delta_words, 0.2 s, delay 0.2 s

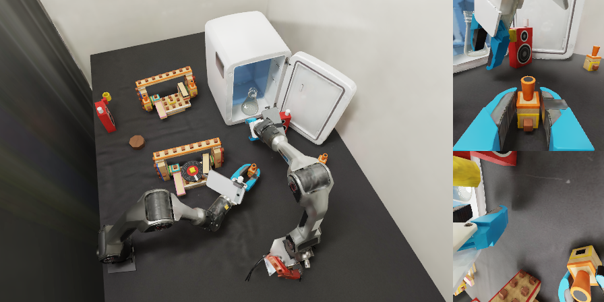R 119 967 687, -1 82 57, 27 55 -79, 52. L 121 976 491, 57 16 80, 81 -1 -58, 28. Camera 1030, 1 86 51, 100 -1 0

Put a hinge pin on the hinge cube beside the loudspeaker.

R right 0 tipaway 0 close 1 L left 6 down 34 near 8 tipnear 4 tipleft 3 close 28
